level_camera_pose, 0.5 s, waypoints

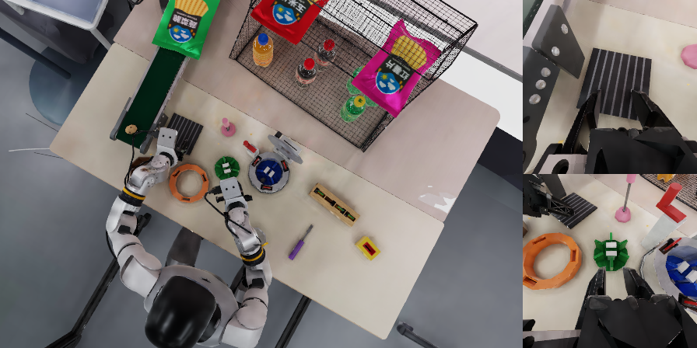R -89 1211 86, -19 71 68, 96 0 27, 23. L -259 1253 224, 17 74 64, 97 -3 -22, 43. Camera 1268, 0 100 9, 100 0 0
R478803272481571568596500527023 L435813306517574564597497478043

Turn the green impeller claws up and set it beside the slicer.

R478803272481571568596500527024 L430814305513575564598499481044
